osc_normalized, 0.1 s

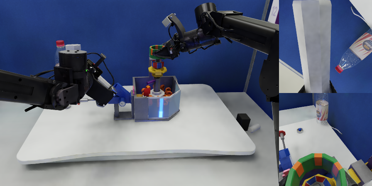R 510 -86 234, 40 83 -39, 90 -43 0, 58. L 441 143 192, 98 -6 -18, -9 71 -70, 24. Camera -209 29 465, 88 -6 -48, -7 -100 0

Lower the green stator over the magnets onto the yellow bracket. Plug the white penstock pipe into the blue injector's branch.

[0.000, 0.000, 0.000, 0.000, 0.000, 0.000, 0.60, 0.016, 0.000, 0.003, 0.002, -0.032, 0.009, 1.00]
